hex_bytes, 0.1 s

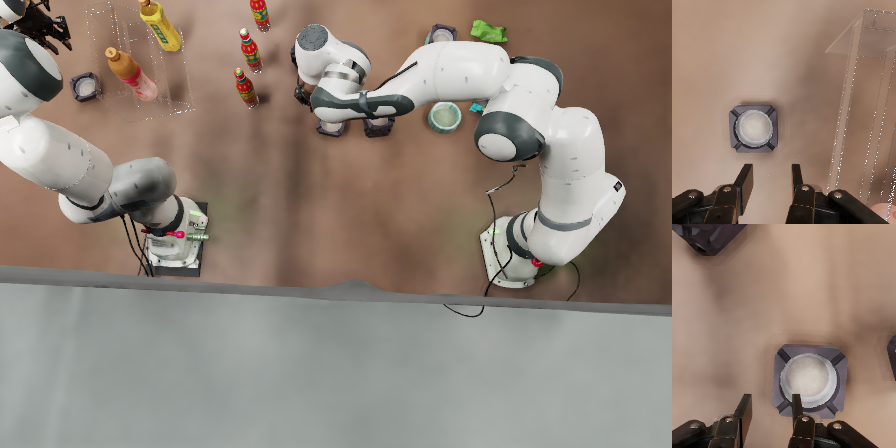R -52 1109 558, -1 100 1, 98 1 -19, 35. L -785 997 691, -2 100 1, 94 1 34, 35. Camera 1210, 0 98 18, 100 0 0

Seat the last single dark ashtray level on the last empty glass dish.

80C80A7FF7FF7FF80A9A87EE7278F58067FE7E7992
